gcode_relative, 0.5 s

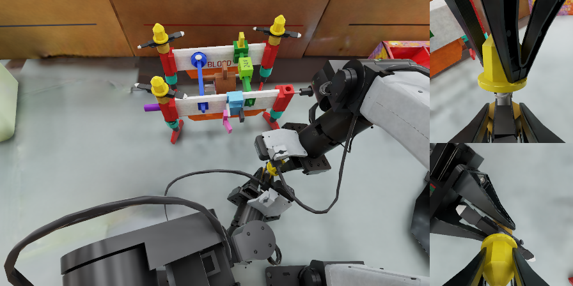R 233 -137 113, -12 41 -90, 98 22 -3, 24. L 225 -114 65, 87 -46 -19, -49 -82 -30, 28. Camera 80 6 553, 43 -1 -90, -3 -100 0

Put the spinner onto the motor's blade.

T1 G91 G1 X4.6 Y-3.2 Z11.9 A-1.4 B3.3 C-0.2 S0.0
T2 G91 G1 X0.3 Y0.3 Z0.5 A-0.1 B-0.3 C-0.5 S0.0
